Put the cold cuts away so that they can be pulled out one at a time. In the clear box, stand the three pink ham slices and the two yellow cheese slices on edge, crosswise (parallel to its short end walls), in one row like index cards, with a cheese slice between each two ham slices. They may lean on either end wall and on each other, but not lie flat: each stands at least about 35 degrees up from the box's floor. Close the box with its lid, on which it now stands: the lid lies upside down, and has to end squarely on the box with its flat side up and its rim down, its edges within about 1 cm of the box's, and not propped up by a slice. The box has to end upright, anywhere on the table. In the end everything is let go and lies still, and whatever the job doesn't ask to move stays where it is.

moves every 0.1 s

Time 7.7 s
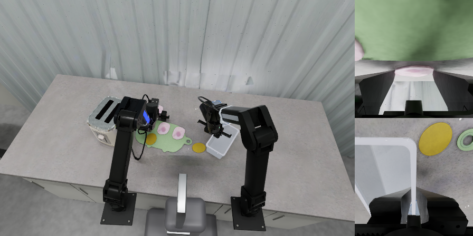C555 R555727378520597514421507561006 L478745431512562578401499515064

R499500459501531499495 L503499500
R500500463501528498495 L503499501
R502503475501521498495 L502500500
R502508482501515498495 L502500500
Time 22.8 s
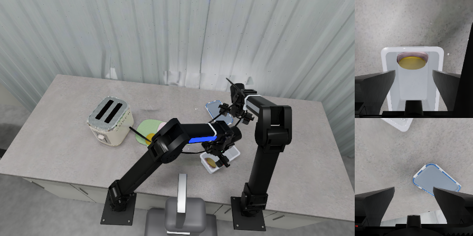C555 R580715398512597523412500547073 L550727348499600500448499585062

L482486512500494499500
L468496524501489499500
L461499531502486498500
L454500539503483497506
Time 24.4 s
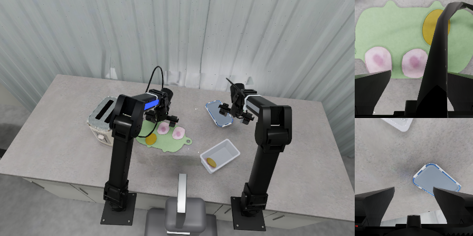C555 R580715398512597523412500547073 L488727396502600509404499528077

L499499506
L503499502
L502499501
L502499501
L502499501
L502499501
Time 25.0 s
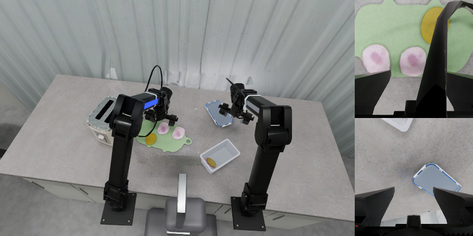C555 R580715398512597523412500547073 L488727397502600509404499527077

L502499501
hold
hold
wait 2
L500506501508500497500
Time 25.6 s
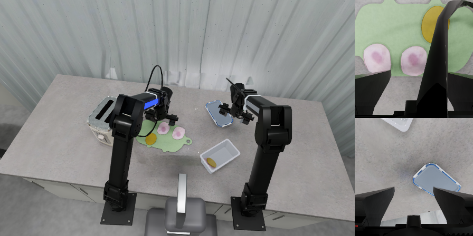C555 R580715398512597523412500547073 L488727396503599511404499528077

L500513501516500495500
L501517505526500493500
L503518511533499492500
L504517513536499491500
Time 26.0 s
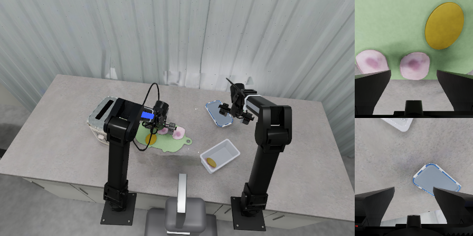C555 R580715398512597523412500547073 L488736394511592537404500528077

L503515515537499490500
L503510516535499491500
L502508513531499492500
L502502511524499494500
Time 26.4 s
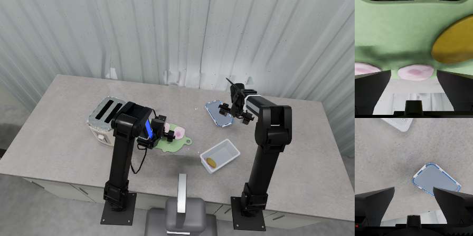C555 R580715398512597523412500547073 L489744397520571567404501528077

L501499509518499496500
L500500506510499498500
L499503502505499499500
L499503500502499499471
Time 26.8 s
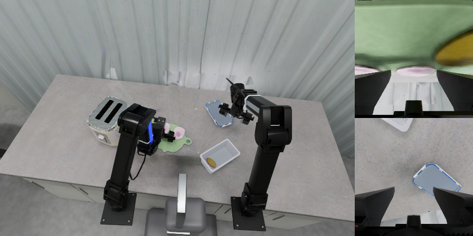C555 R580715398512597523412500547073 L489744399522561576404500528071

L498502498500499500471
L498502496499500500482
L498502496499500500485
L498502496499500500485
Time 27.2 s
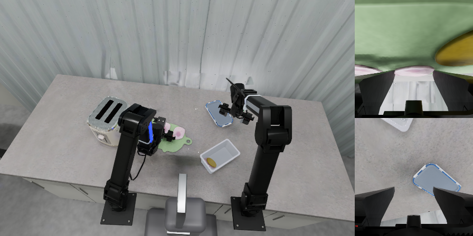C555 R580715398512597523412500547073 L489744399522561576404500528064

L498502496499500500485
L498501497
L498499498
L498499498
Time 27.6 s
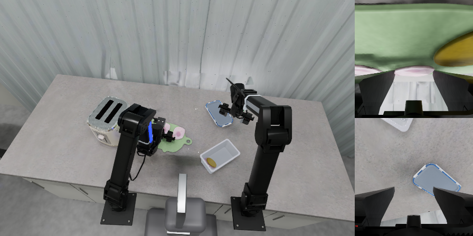C555 R580715398512597523412500547073 L489744399522561576404500528064

hold
hold
hold
L499489500498499501490
L500479500497499501490
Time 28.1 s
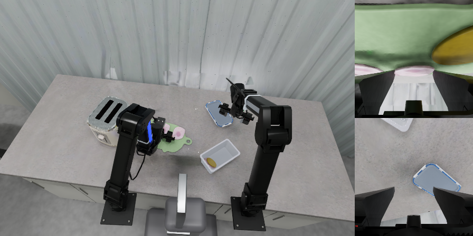C555 R580715398512597523412500547073 L488742398522564574404500528064

L502470501494500502490
L505468500490501503490
L518474491487506506490
L531481482486510509490
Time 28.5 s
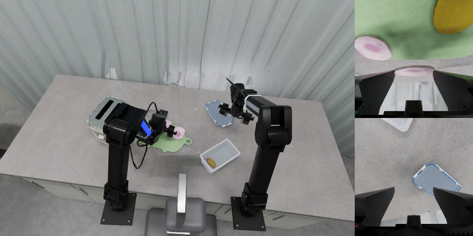C555 R580715398512597523412500547073 L493732396521574564405499532064

L545486471483516512490
L552484468482519514490
L556482465481520515490
L556483463481521516490
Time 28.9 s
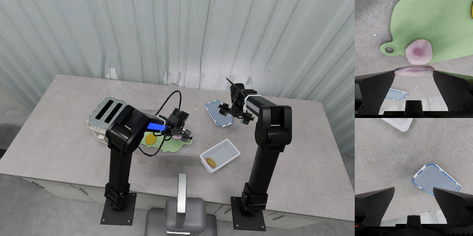C555 R580715398512597523412500547073 L513726383520589540417494555064

L553484461481520515490
L551486458482519515490
L549485455484517513490
L549485452485516511490
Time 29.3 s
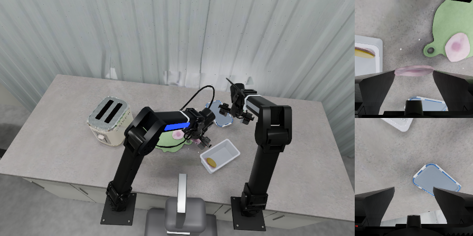C555 R580715398512597523412500547073 L533720368510598516434495575064

L544486454488512509490
L539488456490510508490
L531490464492507506490
L525492471494505505490
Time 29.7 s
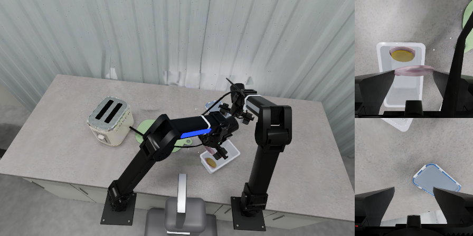C555 R580715398512597523412500547073 L547716352502600503445499584064

L516503483496503503490
L511512489498502502490
L506528496
L506537500
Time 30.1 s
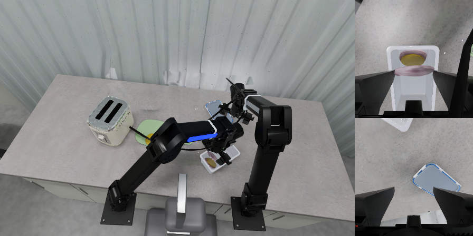C555 R580715398512597523412500547073 L550723347498600499447500585064

L505537502
L505530502
L506520503
L505516504
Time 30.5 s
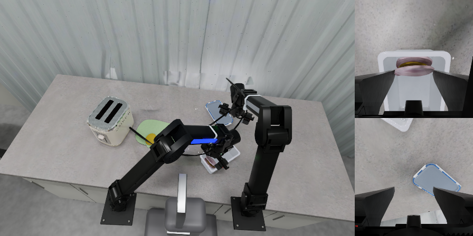C555 R580715398512597523412500547073 L550733347498600499447500585064

L504509503
L503504503
L502502502
L502502502
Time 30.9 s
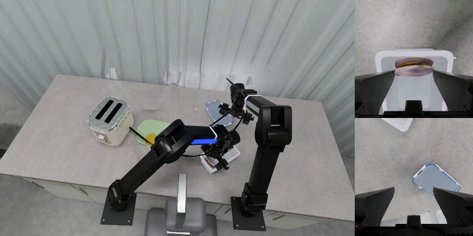C555 R580715398512597523412500547073 L550735347499600500447500585064

L502501502
L501500501
L501500501
hold
L501500501500500500514
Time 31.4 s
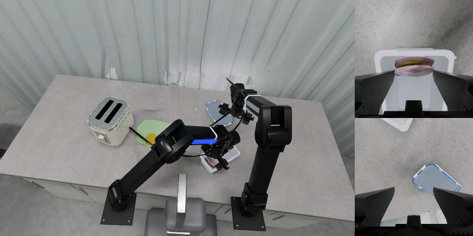C555 R580715398512597523412500547073 L551735348499600500447500585064

L501500500500500500505
L500499500
hold
hold
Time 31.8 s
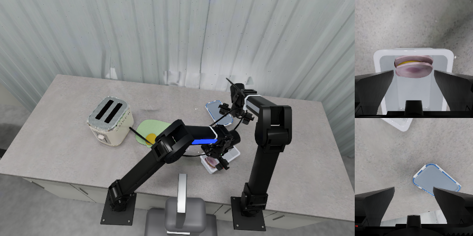C555 R580715398512597523412500547073 L551735348499600500447500585068

hold
L500487500
L500474500
L500465501
L499464502
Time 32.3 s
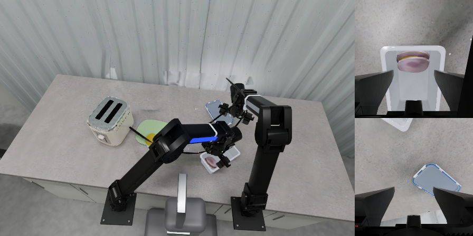C555 R580715398512597523412500547073 L551727348500600500447500585068

L487477507502498499500
L475488512502496498500
L458497525504493497500
L448500534507491495500
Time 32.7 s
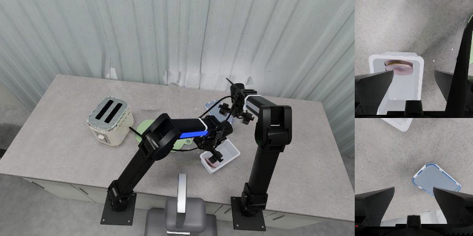C555 R580715398512597523412500547073 L538724353501600502441499581068

L442500538509490494500
L442500538510490493500
L441500535511488492500
L439500533512487492500
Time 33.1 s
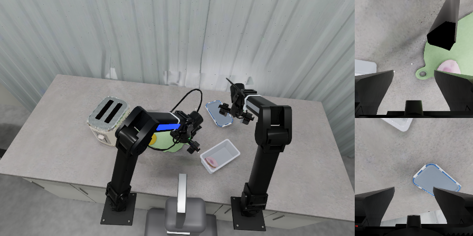C555 R580715398512597523412500547073 L514725366508599513428497569068

L438499529514484491500
L437499527515482489500
L439499524516482489505
L442498523516482489505
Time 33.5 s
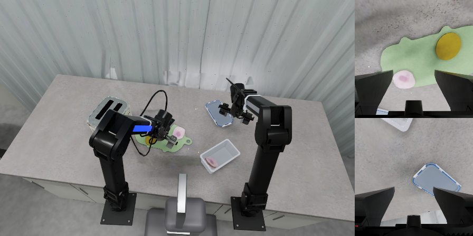C555 R580715398512597523412500547073 L488727374512594531413496548071

L452497520514485490500
L460496518512488491500
L473495515510492493500
L480495512508494495500
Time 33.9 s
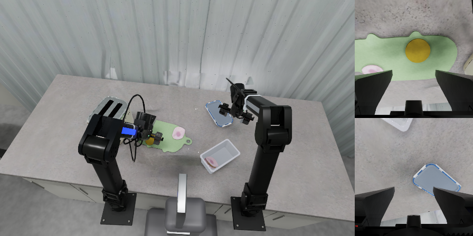C555 R580715398512597523412500547073 L473727379514589543406499533072

L492495508505498497500
L498496505503500498500
L503496503
L502496503
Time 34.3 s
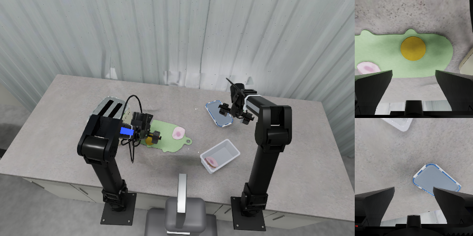C555 R580715398512597523412500547073 L471727381515588546405500531072

L502496502
L502497502
L501498502
L501498501
hold
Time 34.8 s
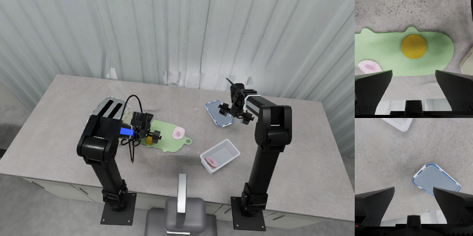C555 R580715398512597523412500547073 L471726381516587547405500531072

hold
hold
hold
L500509500505500499500
L500518500510500497500
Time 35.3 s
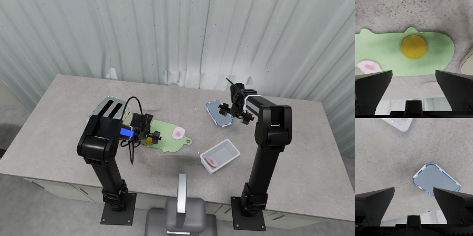C555 R580715398512597523412500547073 L471729380517585549405500531072

L500527502516500496500
L501528507520500494500
L502523509521500494500
L502516511520500494500
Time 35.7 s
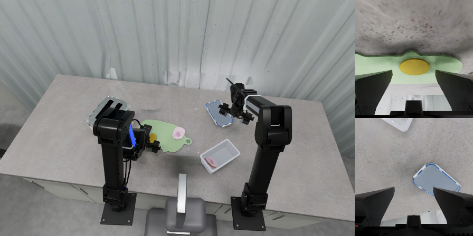C555 R580715398512597523412500547073 L471741379521576562405501532072

L502508510515500496500
L500504507511499497500
L500502505506499498500
L500504501
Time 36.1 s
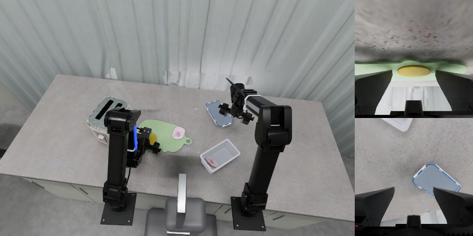C555 R580715398512597523412500547073 L472744382524565572405500532072

L500503501501500500469
L499502499500500500469
L499502498499499500481
L498502497499499500485
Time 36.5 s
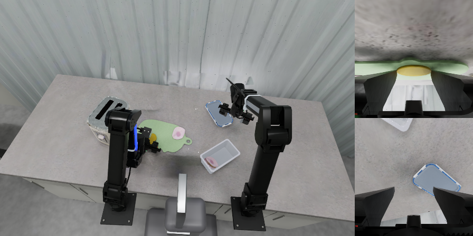C555 R580715398512597523412500547073 L472744382525564573405500532057

L498502497499499500485
L499502497499499500485
L499501498
L499500498
L499500498
hold
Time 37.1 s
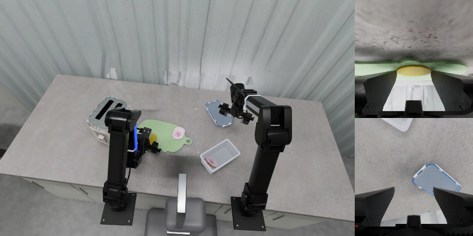C555 R580715398512597523412500547073 L472744382524564572405500532057

hold
hold
L499490500498500501490
L500480500497500501490
L502472500494501503490
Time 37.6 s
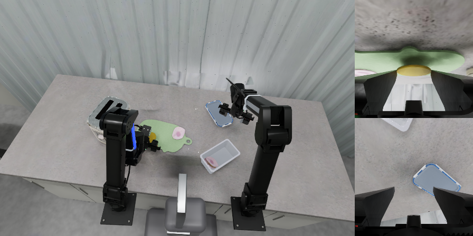C555 R580715398512597523412500547073 L472740382524566572405500531057

L504473497489501504490
L518478491485506507490
L529485485483510509490
L543487478481516512490
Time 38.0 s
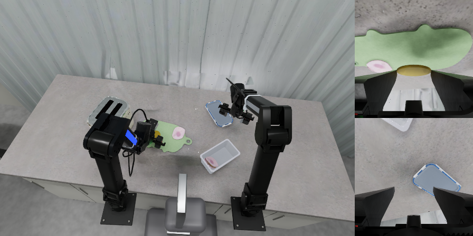C555 R580715398512597523412500547073 L480729379523579557408497540057

L550486477480519515490
L555484475480520516490
L554484474480520516490
L553484473479520516490
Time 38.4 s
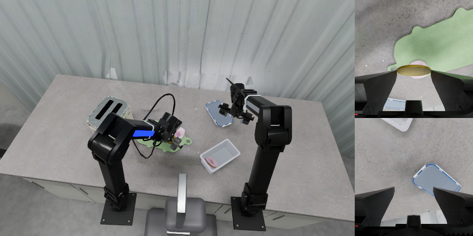C555 R580715398512597523412500547073 L502723371518593531423494564057

L553484474479520516490
L555484473481519515490
L555485472483517514490
L556489472487513511490
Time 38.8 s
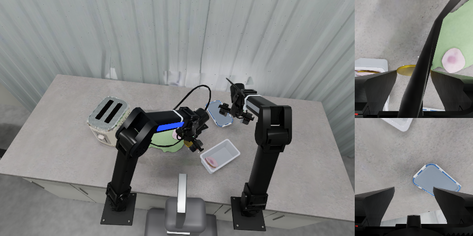C555 R580715398512597523412500547073 L524717362505600508442497581057

L558492473490509508490
L556496475493504504490
L553498477496501502490
L542500482
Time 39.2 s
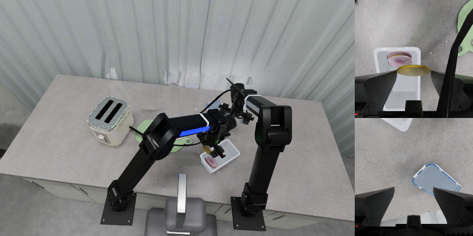C555 R580715398512597523412500547073 L546716353500600501448499585057

L535501485
L521511491
L512520495
L506533499
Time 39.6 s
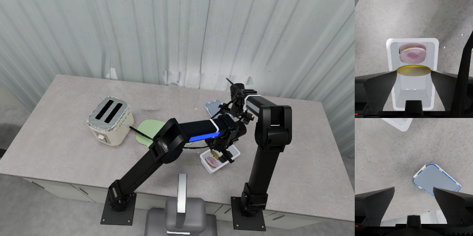C555 R580715398512597523412500547073 L553721349499600500447499585057

L504541500
L503537501
L504529502
L504520502
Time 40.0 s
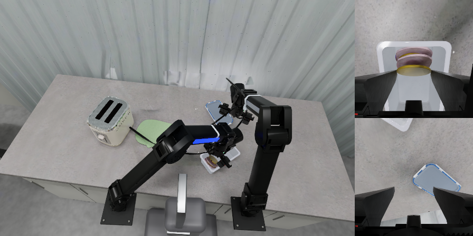C555 R580715398512597523412500547073 L553733349499600500447499585057

L503517502
L502511501
L502505501
L501502501
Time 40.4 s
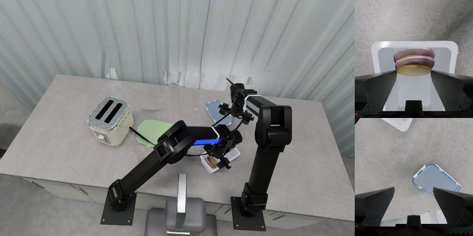C555 R580715398512597523412500547073 L553736349499600500447499585057

L501502501
L501502501
L501502501
hold
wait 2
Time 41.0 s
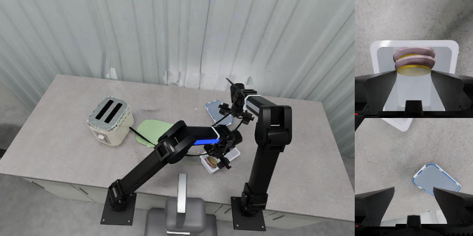C555 R580715398512597523412500547073 L553737349499600500447499585057

hold
R500507503502506505494 L499500500500500500514
R500515507503511509494 L499500500500500500506
R498526511504518515484
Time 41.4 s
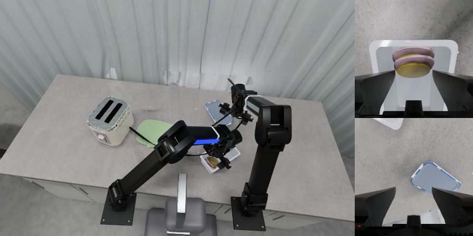C555 R580718400508597525416493554066 L553737349500600500447499585063

R499533513505523519487
R498534515506525522481 L500488499
R498533516506526522487 L500476500
R497530516506524520484 L500466500
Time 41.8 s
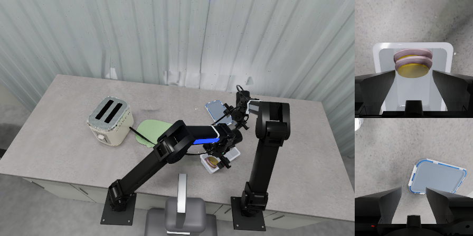C555 R581729404494595530438473573045 L552735349498600499447499585062

R497527514505522518490 L502463502
R497521511504517515490 L494474507500498499500
R498516508503513511494 L487485511500496499500
R499509504502507506500 L472493525501491499504
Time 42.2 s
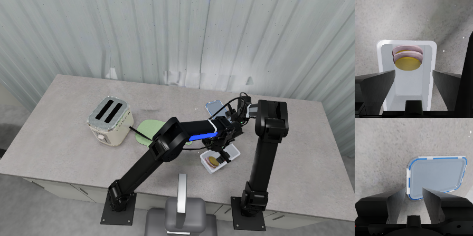C555 R580738409485591538463459583031 L549725352499600499444500583063

R499504501501503503500 L463497534502488498500
L457502542503483497507
R500502498 L455506544504481497505
R500502498 L456512544505478497507
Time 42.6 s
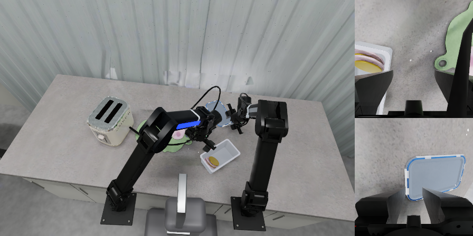C555 R580738409484590540465457583031 L532728367500600501427499568070

R500502497 L457516544505476497505
R500502498 L461518541505476497506
L464518538505477497500
L470517532505480497505
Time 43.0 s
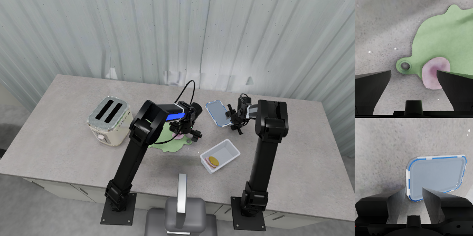C555 R580738409484591539465458583031 L516735382502600506410500543077

L474516527504483498500
L482511520503488499500
L487507515503491499500
L494503508502495500500
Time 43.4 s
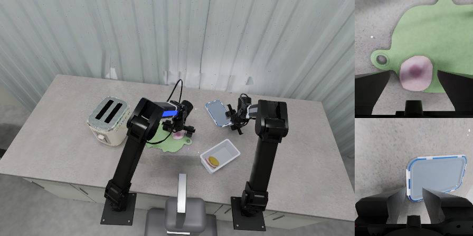C555 R580738409484591539465458584031 L510739388503600508404500529079

L498501505
L501500503
L501498503
L501498503
L501498503
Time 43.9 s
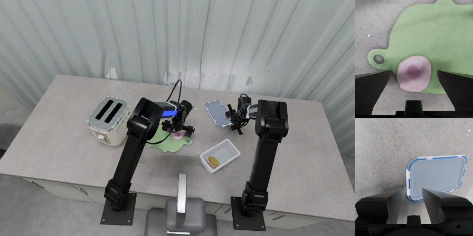C555 R580738409484591539465458584031 L509740389502600509404500527079

L501498502
L501499501
hold
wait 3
R500506500 L500501501508500498500
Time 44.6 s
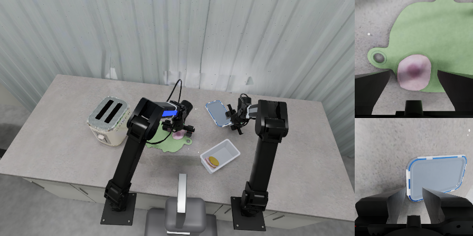C555 R580738409484591539465458584031 L509740389502600509404500527079

R500513500 L501502502515500496500
R499515500 L502503504524500493500
R500512500 L504503507529500492500
R500508501 L504502509532500491500
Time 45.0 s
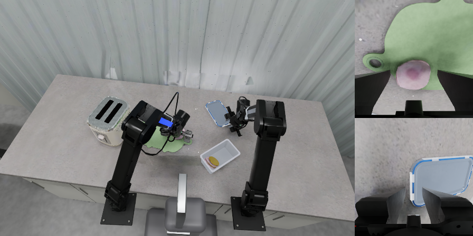C555 R580743409484591539465458584031 L508742388510593537404499528079

R500507501 L505500511533500490500
R500507500500500500479 L504499511532499490500
R500508499499500500479 L504497511531499491500
R500506498499500500479 L504498508524500493500
